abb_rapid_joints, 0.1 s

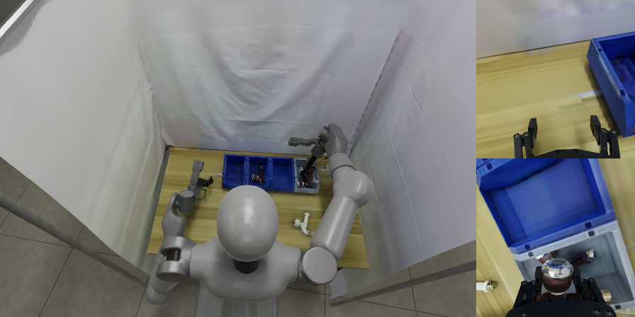R joints 100 27 -141 -38 62 17 79, 535 -286 102, -13 23 -96, 92 -33 -20, 39. L joints 7 20 4 -126 -29 61 10, 458 218 89, 80 -12 -58, -15 -99 0, 70. Camera -190 33 1282, 55 1 -84, 7 -100 3
T_ROB_R: MoveAbsJ [100.1,27.0,-140.8,-38.0,62.1,17.5,79.5], vmax, fine, tool0;
T_ROB_R: g_MoveTo 39.3;
T_ROB_L: MoveAbsJ [7.1,20.3,3.7,-125.7,-28.7,60.6,10.3], vmax, fine, tool0;
T_ROB_L: g_MoveTo 70.4;

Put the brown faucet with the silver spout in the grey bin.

T_ROB_R: MoveAbsJ [98.7,27.7,-137.2,-37.8,59.0,18.2,79.6], vmax, fine, tool0;
T_ROB_R: g_MoveTo 26.9;
